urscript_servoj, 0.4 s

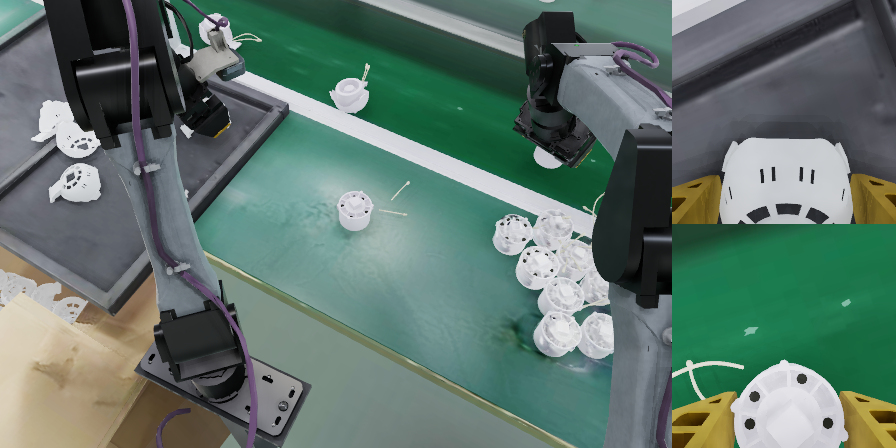R joints 26 139 117 -48 23 43, 521 -52 55, 46 -21 -86, -37 -93 3, 48. L joints 42 124 90 -48 20 68, 362 476 32, 33 -18 -93, -46 -89 0, 61. Camera -133 8 698, 49 24 -84, 43 -90 0
servoj([0.4476, 2.4185, 2.0449, -0.8382, 0.3963, 0.7479]) # right
rq_move(124) # right
servoj([0.7272, 2.1565, 1.5688, -0.8441, 0.3577, 1.1831]) # left
rq_move(87) # left

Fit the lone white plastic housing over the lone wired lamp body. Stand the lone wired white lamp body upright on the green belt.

servoj([0.4485, 2.4779, 2.0511, -0.7715, 0.3781, 0.7356]) # right
rq_move(139) # right
rq_move(103) # left
